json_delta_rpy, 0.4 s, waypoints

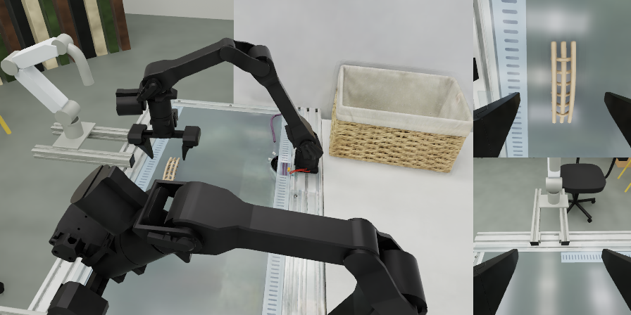R -354 -302 275, -77 0 -64, 1 100 0, 86. L -387 222 56, 2 1 -100, 100 6 2, 86. Camera -80 -596 774, -11 76 -65, 99 14 1

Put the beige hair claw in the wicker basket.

{"right": {"position": {"x": 0.0, "y": 0.0, "z": 0.1}, "rotation": {"roll": 0.0, "pitch": 0.1, "yaw": 0.0}}, "left": {"position": {"x": 3.2, "y": -3.7, "z": -14.1}, "rotation": {"roll": 0.1, "pitch": -0.4, "yaw": 0.5}, "grip": 0.72}}
